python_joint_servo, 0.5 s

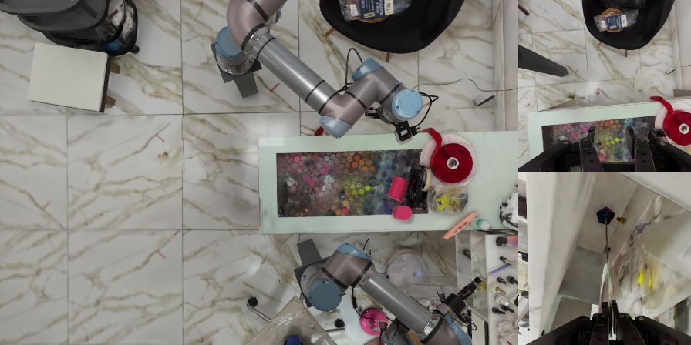R joints 32 -15 106 -223 -18 205, 610 -719 -101, 91 34 -23, -10 -37 -92, 6. L joints 27 -81 72 -80 -90 52, 366 44 402, 0 0 -100, 91 -42 0, 43. Camera 0 10 1981, -4 0 -100, 94 -35 -4
right.servo_j([0.560, -0.254, 1.843, -3.890, -0.318, 3.586])
right.gripper.move(0.006)
left.servo_j([0.465, -1.421, 1.249, -1.398, -1.562, 0.908])
left.gripper.move(0.043)

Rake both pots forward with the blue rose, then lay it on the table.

right.servo_j([0.570, -0.237, 1.806, -3.914, -0.316, 3.634])
right.gripper.move(0.000)
left.gripper.move(0.044)
